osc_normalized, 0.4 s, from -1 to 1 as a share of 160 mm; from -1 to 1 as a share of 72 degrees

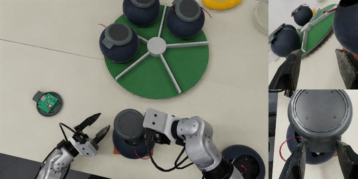R 268 -34 142, 0 67 -74, 100 -4 -4, 38. L 272 105 87, 83 -55 -10, -47 -59 -65, 46. Camera 140 -23 842, 32 7 -95, 21 -98 0

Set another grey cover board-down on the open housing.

[-0.034, -0.074, -0.049, -0.080, -0.019, 0.169, 0.50, -0.032, 0.008, -0.118, 0.248, -0.037, -0.059, -0.04]
